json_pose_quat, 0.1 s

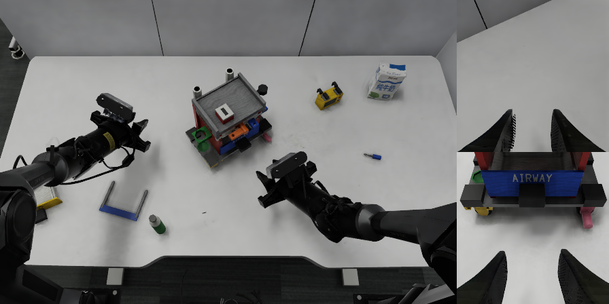R 298 -70 87, 66 50 -56, 60 -80 0, 40. L 414 239 105, 73 -32 -60, -48 -86 -13, 27. Camera -14 16 840, 43 1 -90, 2 -100 0
{"right": {"position": [0.298, -0.070, 0.087], "rotation": [0.148, -0.839, -0.280, -0.443], "gripper": 0.040}, "left": {"position": [0.414, 0.239, 0.105], "rotation": [0.055, 0.859, -0.254, 0.441], "gripper": 0.027}}

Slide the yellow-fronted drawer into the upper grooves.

{"right": {"position": [0.297, -0.070, 0.086], "rotation": [0.147, -0.840, -0.282, -0.440]}, "left": {"position": [0.419, 0.280, 0.111], "rotation": [0.007, 0.878, -0.202, 0.435], "gripper": 0.026}}
